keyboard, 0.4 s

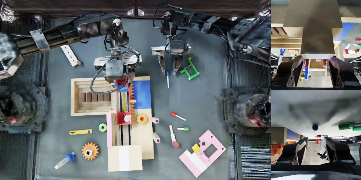R 144 654 164, 3 50 -87, 100 -1 3, 36. L -50 571 90, 4 71 -70, 100 1 6, 44. Camera 699, 0 99 12, 100 0 0

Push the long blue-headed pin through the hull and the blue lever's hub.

R> x1 L> a1 f1 w3 x44
